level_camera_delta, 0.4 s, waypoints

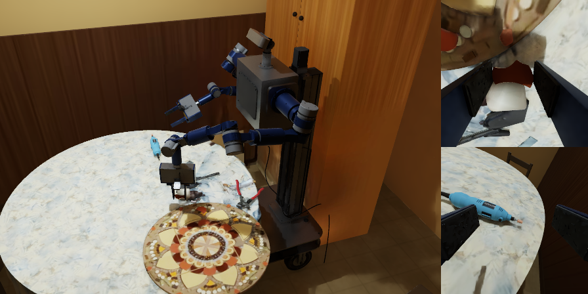R -287 1146 1957, -87 38 -30, -43 -30 85, 86. L -188 1216 1380, 0 100 0, -100 0 5, 46. Camera 1275, 0 56 83, 100 0 0

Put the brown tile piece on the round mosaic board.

R499501502 L642495454500506500454
